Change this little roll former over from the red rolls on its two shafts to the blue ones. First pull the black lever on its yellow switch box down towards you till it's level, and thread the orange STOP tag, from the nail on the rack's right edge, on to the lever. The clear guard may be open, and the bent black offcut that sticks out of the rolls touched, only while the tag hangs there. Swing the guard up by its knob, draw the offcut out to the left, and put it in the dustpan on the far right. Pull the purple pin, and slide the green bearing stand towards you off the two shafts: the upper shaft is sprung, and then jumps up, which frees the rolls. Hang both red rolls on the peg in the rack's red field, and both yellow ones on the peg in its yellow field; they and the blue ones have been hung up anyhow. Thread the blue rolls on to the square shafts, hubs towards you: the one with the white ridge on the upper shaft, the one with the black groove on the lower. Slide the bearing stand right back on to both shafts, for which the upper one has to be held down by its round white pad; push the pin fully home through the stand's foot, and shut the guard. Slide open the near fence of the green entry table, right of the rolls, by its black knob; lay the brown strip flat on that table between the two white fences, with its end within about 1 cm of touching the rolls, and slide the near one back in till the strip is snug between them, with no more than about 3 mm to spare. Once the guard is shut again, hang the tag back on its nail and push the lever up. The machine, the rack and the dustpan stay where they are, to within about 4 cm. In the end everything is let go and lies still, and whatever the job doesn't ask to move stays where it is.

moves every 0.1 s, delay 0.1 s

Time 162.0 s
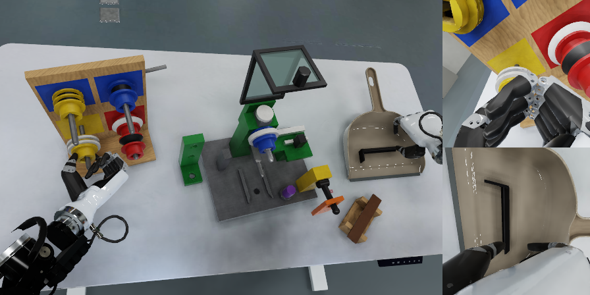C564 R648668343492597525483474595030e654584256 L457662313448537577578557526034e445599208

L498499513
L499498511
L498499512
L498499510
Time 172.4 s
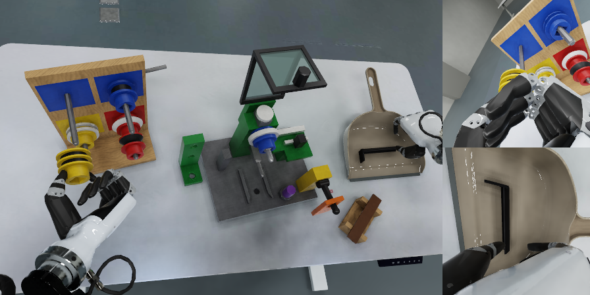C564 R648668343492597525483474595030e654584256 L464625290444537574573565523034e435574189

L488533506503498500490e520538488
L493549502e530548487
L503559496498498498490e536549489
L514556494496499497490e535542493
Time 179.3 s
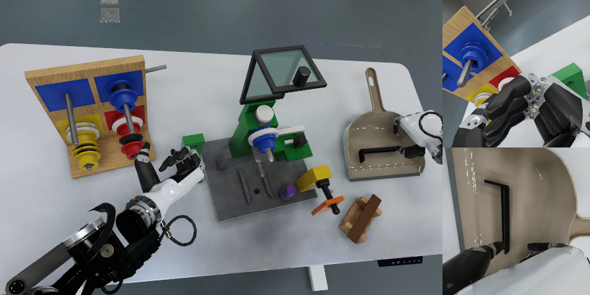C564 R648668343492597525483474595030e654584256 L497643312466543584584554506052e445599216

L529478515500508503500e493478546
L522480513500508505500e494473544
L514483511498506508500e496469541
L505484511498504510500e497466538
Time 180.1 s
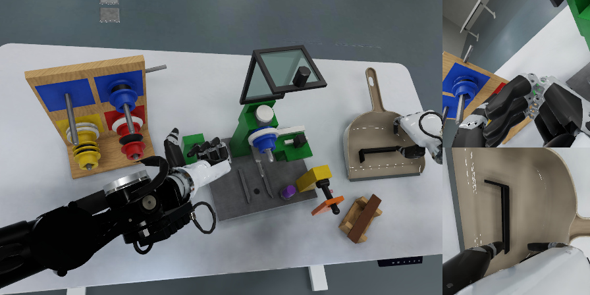C564 R648668343492597525483474595030e654584256 L505638316467548581571570487052e441575246

L470483510500495512500e501461515
L468481510500494512500e502463511
L469480509500493511500e502467507
L470481508501493509500e502471505
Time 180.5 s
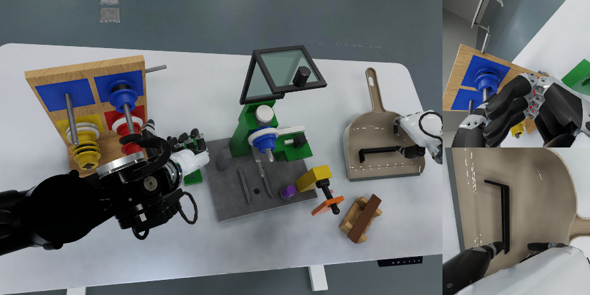C564 R648668343492597525483474595030e654584256 L493634317453544576558581489052e442562251

L472488502499493507500e503470504
L476491500499494506500e506466507
L482496498499496505500e508464509
L489495500499497503500e510464511
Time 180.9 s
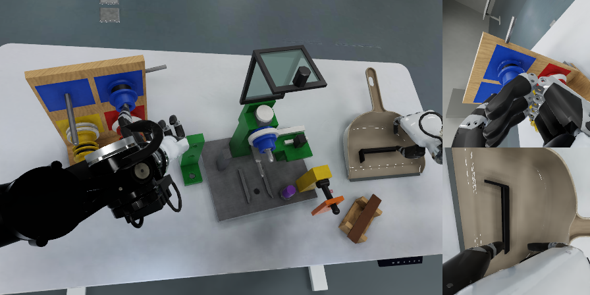C564 R648668343492597525483474595030e654584256 L482629318442539571550586494052e440559250

L497495501e511467512
L500498500e512469513
Le512470514
Le512470514
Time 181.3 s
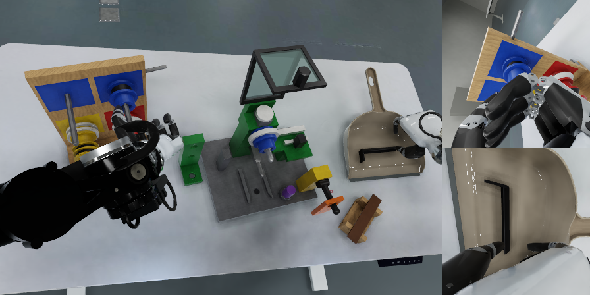C564 R648668343492597525483474595030e654584256 L480628319441538571549587495052e440558249

Le512470514
L499504504500500500500
L497508508
L497511510
L498508506
L498504507
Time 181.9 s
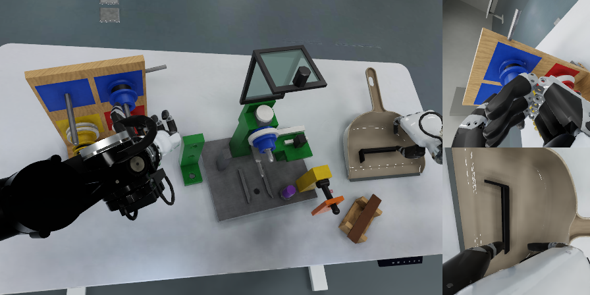C564 R648668343492597525483474595030e654584256 L479630321440537571549587496052e441559250

L497502511
L498501509
L499500508
L498500510
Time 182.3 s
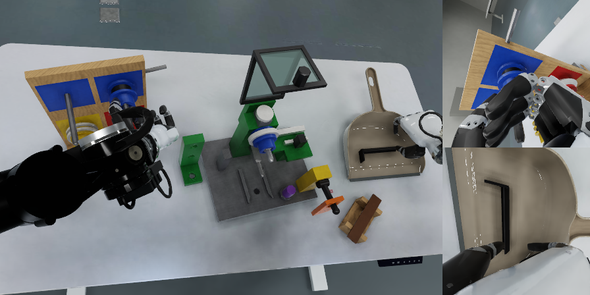C564 R648668343492597525483474595030e654584256 L478631325440538571549587495052e441560251

L498499509
L499500506
L500500504500500499464
L500500502500500499464
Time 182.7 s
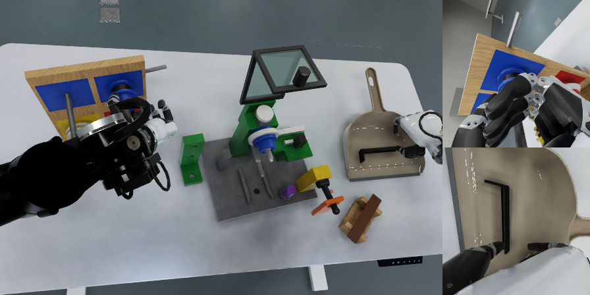C564 R648668343492597525483474595030e654584256 L477631327441538571549587495045e442560251

L500502500500499500486
L499501500500499500489
L499501500500500500489
L499501500500500500489
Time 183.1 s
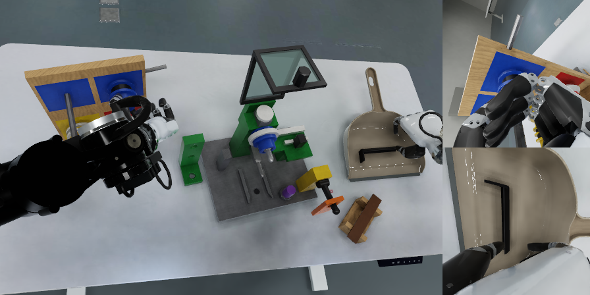C564 R648668343492597525483474595030e654584256 L478631328441538571550587495035e442560252

L500500498
L500498496
L502498491
L504499488
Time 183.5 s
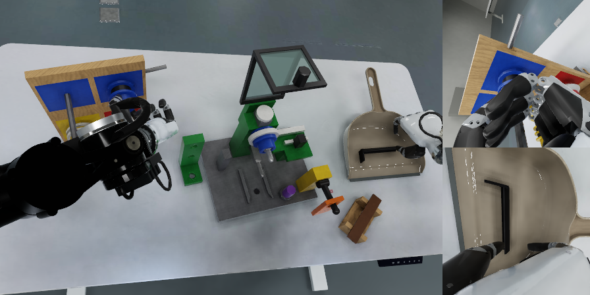C564 R648668343492597525483474595030e654584256 L478631327440538571550587496035e442560251

L505500486
L505500487
L504499487
L505499486
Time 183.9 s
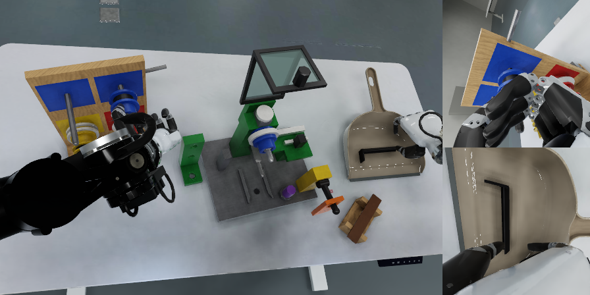C564 R648668343492597525483474595030e654584256 L479630322440538571550587496035e441560250

L505500486
L505500487
L504500487
L504499486
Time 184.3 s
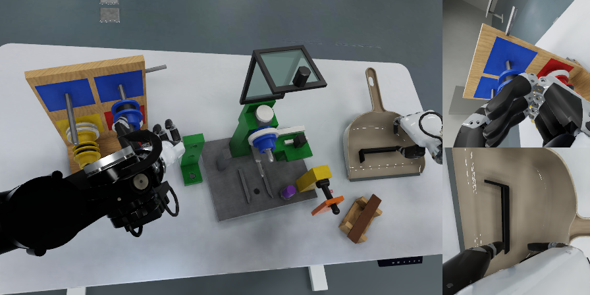C564 R648668343492597525483474595030e654584256 L481630316440538571550587496035e440560249

L504499486
L504499488
L504499487
L504499486
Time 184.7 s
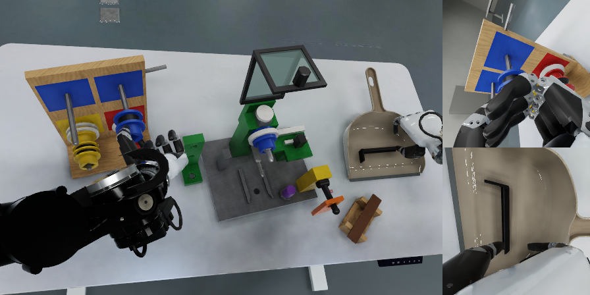C564 R648668343492597525483474595031e654584256 L483630311440538571550587496035e440558249

L504499486
L504499487
L504499488
L504500489
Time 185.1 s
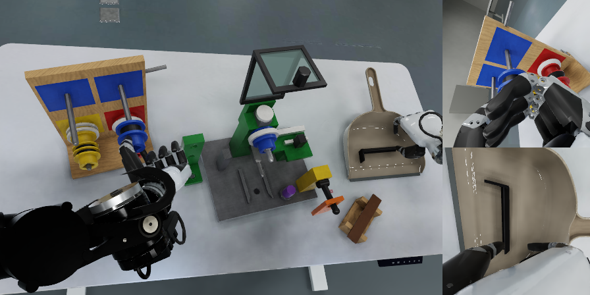C564 R648668343492597525483474595031e654584256 L484630306440538571550587496035e440556250

L504500490
L503500491
L503499493
L504498494
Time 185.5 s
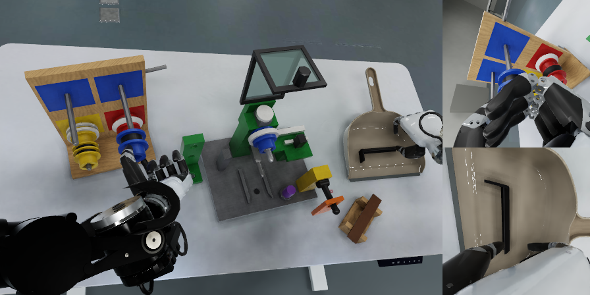C564 R648668343492597525483474595031e654584256 L485630302440538570550587496035e441555250

L505498495
L505498497
L506499497
L506500497
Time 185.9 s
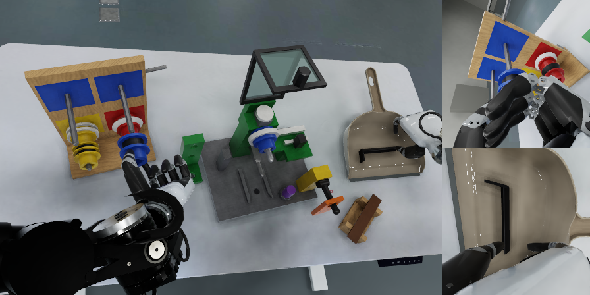C564 R648668343492597525483474595031e654584256 L486630300440538570550587496035e442555251

L506500497
L505500497
L505499498
L505499498
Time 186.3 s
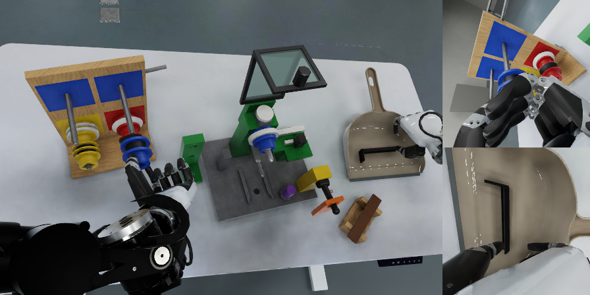C564 R648668343492597525483474595031e654584256 L487630299440538570550587496035e443555253

L504499498
L504500498
L504500498
L504500498
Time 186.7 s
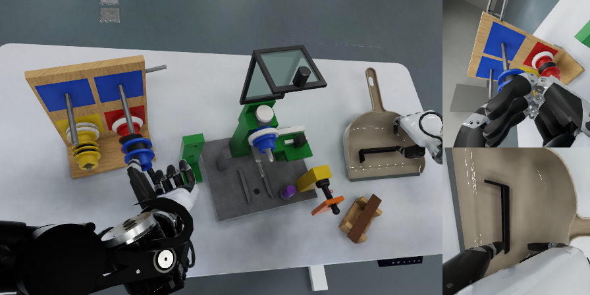C564 R648668343492597525483474595031e654584256 L488631299440538570550587496035e444555254

L504499498
L504499498
L504499498
L504500498
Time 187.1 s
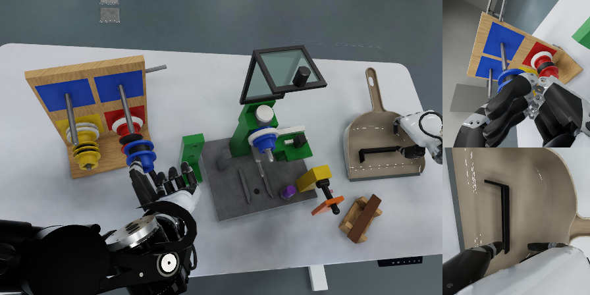C564 R648668343492597525483474595031e654584256 L489631298440538570550587496035e444555254

L504500498
L504499498
L503499499
L502499500
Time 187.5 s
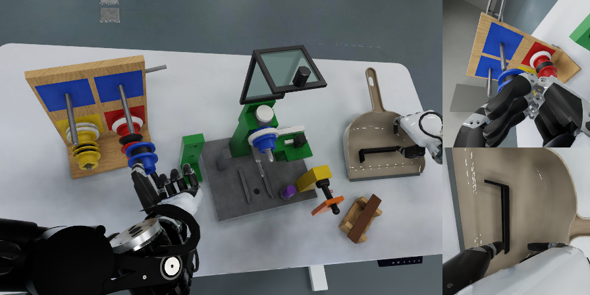C564 R648668343492597525483474595031e654584256 L490631297440538570550587496035e445555255

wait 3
L505502502501501499490e502503502
L514510506502502496490e505511505
L525520512502502493490e509523508
L538530515503503489490e514535510
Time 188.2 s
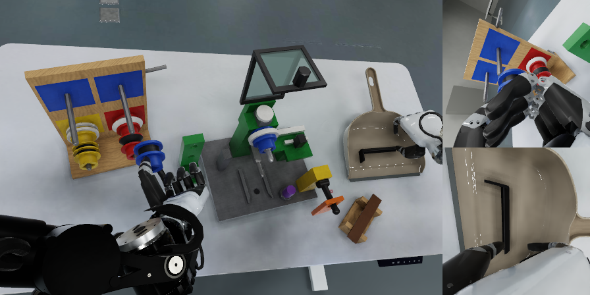C564 R648668343492597525483474595031e654584256 L494633300443538573553585497035e447558257

L550539513504505485490e519546509
L558543508504504483490e524554504
L564545502504503481490e529560498
L568544494504502480490e533563490
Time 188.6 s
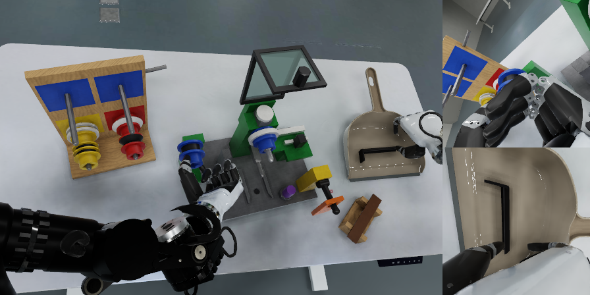C564 R648668343492597525483474595031e654584256 L515646307456543579571571500035e455576259

L567540488504501480490e535562482
L564534481503500480490e536556475
L500500500500500500490
L500500500500500500490
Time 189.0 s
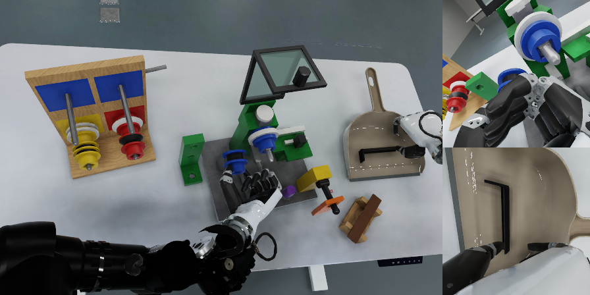C564 R648668343492597525483474595031e654584256 L536656306468545583585553504035e465594255

L500487519507498496490
L506504499
L500502498
hold
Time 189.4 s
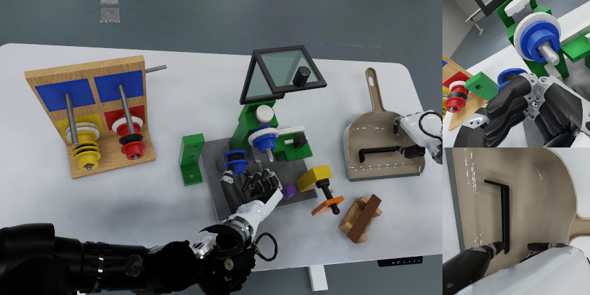C564 R648668343492597525483474595031e654584256 L536655308468543584586551506035e465595255

hold
L503501495
L507501491500499498490
L511501488499499497490
L511501487499499497490e503516485
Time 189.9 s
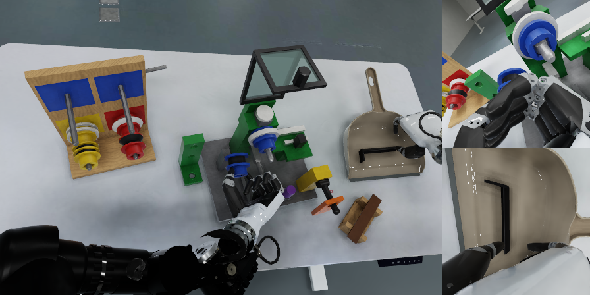C564 R648668343492597525483474595031e654584256 L537655306468544584586550507035e466596254

L510501488e501517483
L508507485497499498490
L510504487498499497490
L512501489499499496490
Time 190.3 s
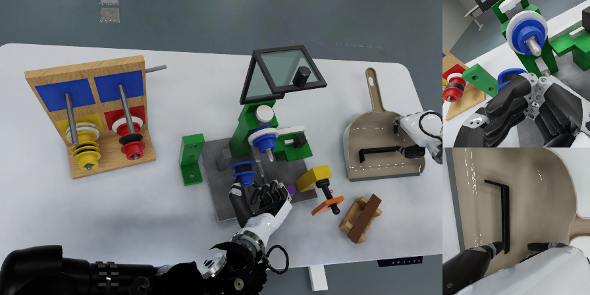C564 R648668343492597525483474595031e654584256 L541655302468546583587548508035e468601249

L512502488499499496490
L510501490499499497490e506512488
L510504493499498497490e507513486
L510509494498498497490
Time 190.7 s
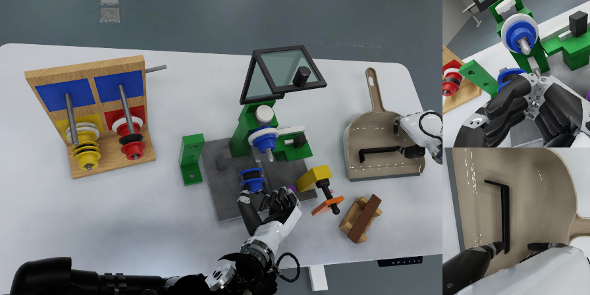C564 R648668343492597525483474595031e654584256 L545655298469548582590544509035e470605246

L510508496499499497490
L509506497499499496490
L508506497499498497490
L508506497499498497490
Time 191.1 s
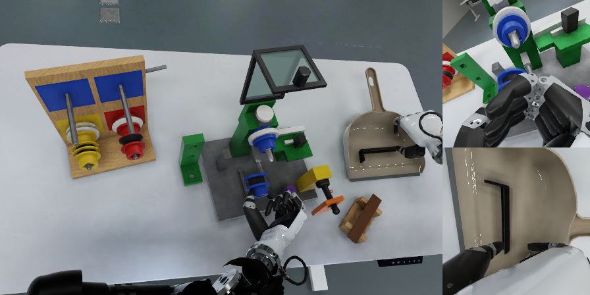C564 R648668343492597525483474595031e654584256 L549658297469550581591540510035e473608243

L506504498e505507490
L505504499499499498490e504507490
L504506498
L505505499499500498490
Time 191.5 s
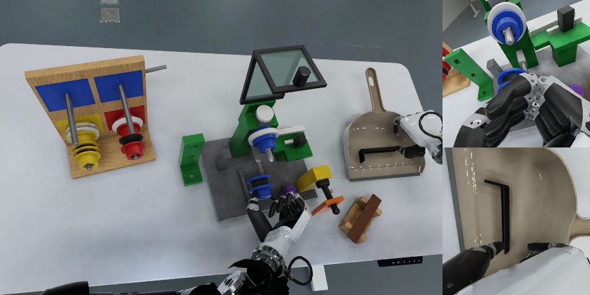C564 R648668343492597525483474595031e654584256 L551660297469552580592537512035e475611240

L504504500
L503504500499499499490
L504503500
L504503500500499498490
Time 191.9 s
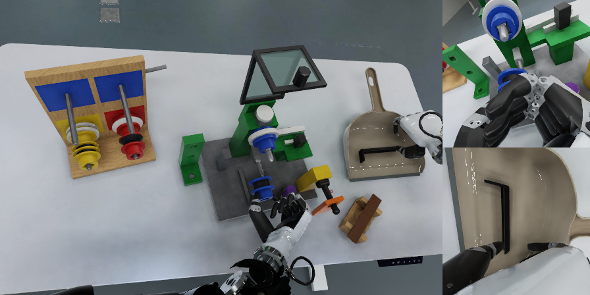C564 R648668343492597525483474595031e654584256 L553661297470553579593535512035e477611239

L503503501
L502503500
L502502500500499499490
L502502500
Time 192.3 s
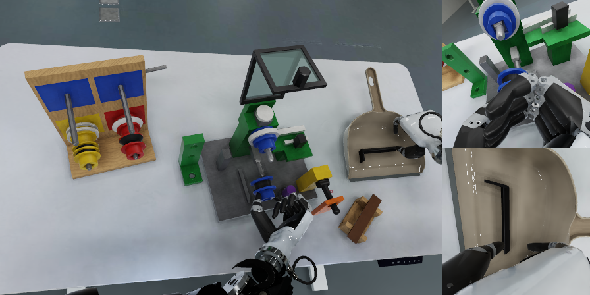C564 R648668343492597525483474595031e654584256 L554662297470554579593534513035e478612238

L502503500
L502502500499500499490
L502502500
L502502500500499499490
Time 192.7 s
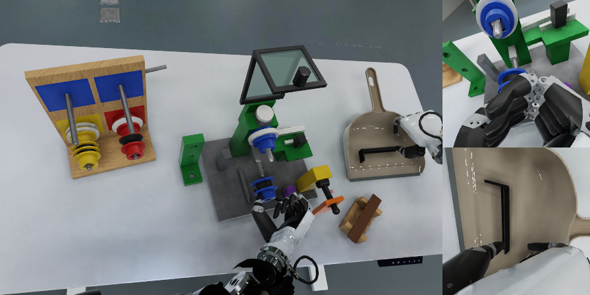C564 R648668343492597525483474595031e654584256 L555663297470554579594533513035e479613238

L502503500
L502503500499499499490
L502502501
L502501500500500499490
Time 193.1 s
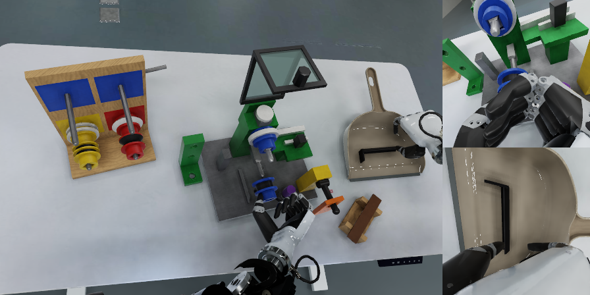C564 R648668343492597525483474595031e654584256 L555664297470555578594532514035e480613237

hold
hold
hold
hold
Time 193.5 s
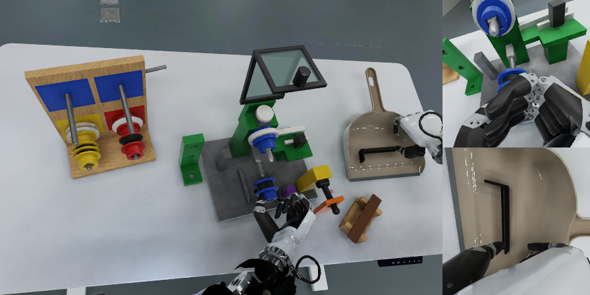C564 R648668343492597525483474595031e654584256 L556664297470555578594531514035e481613237

L500501503499500501490
L500502505499500502490
L499500509
L498499510
L497498510
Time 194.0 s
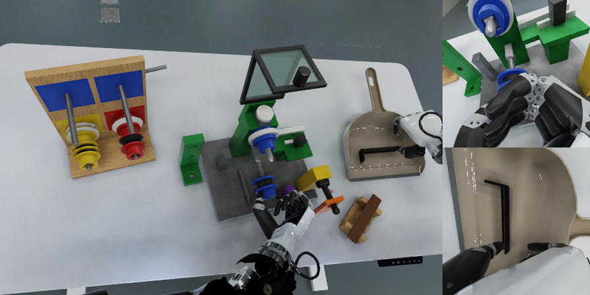C564 R648668343492597525483474595031e654584256 L555665299470556577594533513035e481613238

L496499510
L496500511
L496500512
L496499513
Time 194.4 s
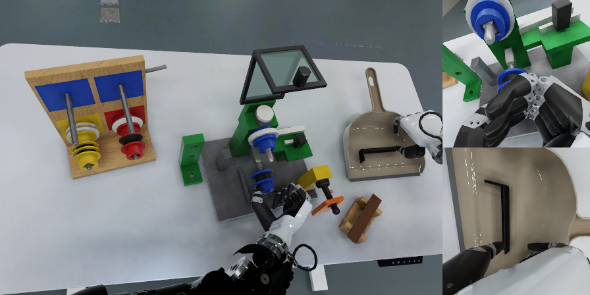C564 R648668343492597525483474595031e654584256 L554665303470556577594532513035e481612239

L496499513
L496499513
L496499513
L495499513
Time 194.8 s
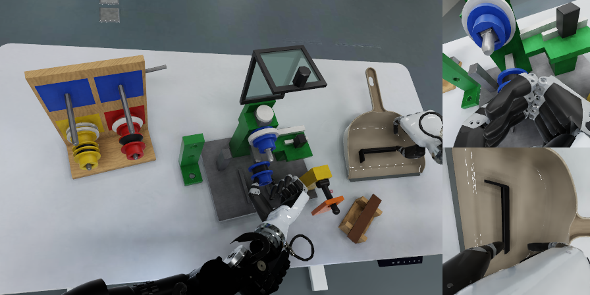C564 R648668343492597525483474595031e654584256 L553665307470556577594532513035e481611241

L495499513
L495500513
L495500513
L494499517
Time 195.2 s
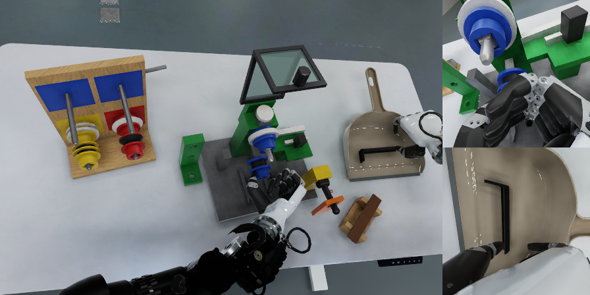C564 R648668343492597525483474595031e654584256 L552665311470556577594532513035e481611242

L494499517
L496500512
L495500515
L495500516
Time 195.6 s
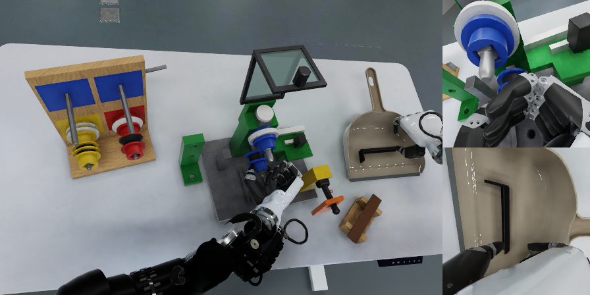C564 R648668343492597525483474595031e654584256 L551665314471556577594532513035e481610244

L495500516
L500500500500500500490
L500500500500500500490
L499501504
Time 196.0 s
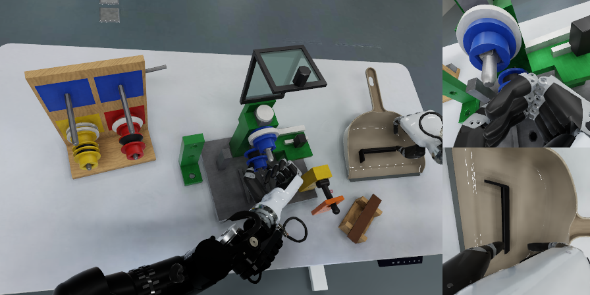C564 R648668343492597525483474595031e654584256 L551664315471556577594532512036e480609244

L498500506
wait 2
L499500502
L499500504
L498500506
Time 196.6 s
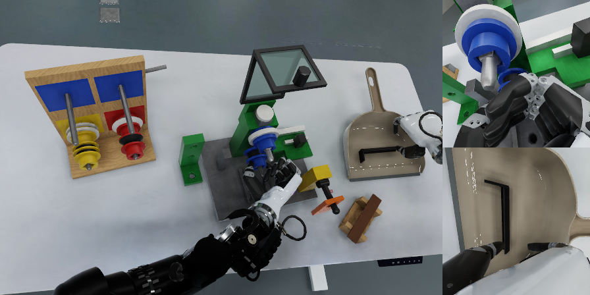C564 R648668343492597525483474595031e654584256 L550664316471556577594531513036e480609244

L498500506
L498500505
L499500504e502503496
L499500503e502503495
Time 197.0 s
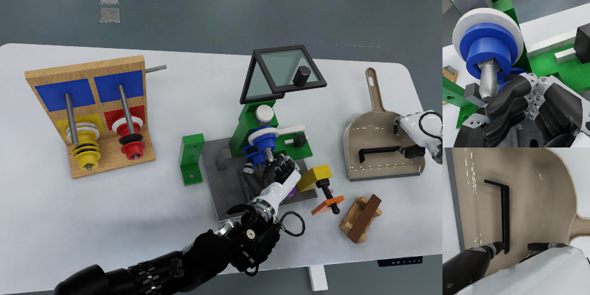C564 R648668343492597525483474595031e654584256 L550664318471556577594532513036e481609245

L500501501
L500501501500500500514
L500500501500500500513
L500500500500500500505
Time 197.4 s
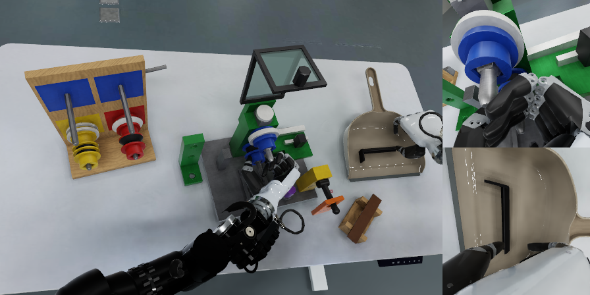C564 R648668343492597525483474595031e654584256 L550665319471556577594531513037e481610244

hold
hold
hold
L500500497500500500514
L501500494500500500514
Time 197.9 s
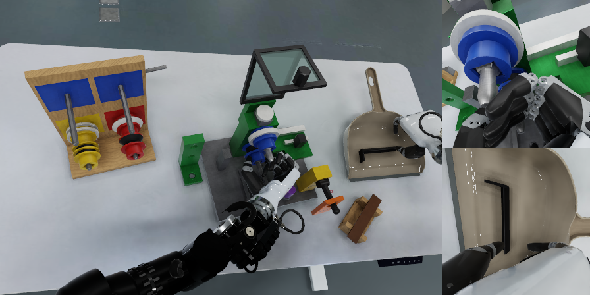C564 R648668343492597525483474595031e654584256 L550664319471556577594531513041e481610244

L503501489500500500508
L503501487
L503501486
L503501488
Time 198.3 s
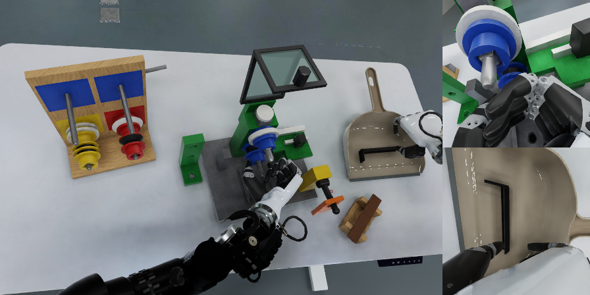C564 R648668343492597525483474595031e654584256 L551664315471556577594531513049e481610242

L499497490500500500515
L496492490500500500515
L493490491500500501508
L493491491
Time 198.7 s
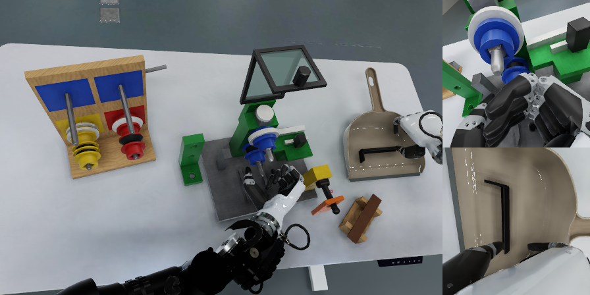C564 R648668343492597525483474595031e654584256 L551662311471556577594531513061e478611241

L493490492
L493490491
L494492492
L496497496
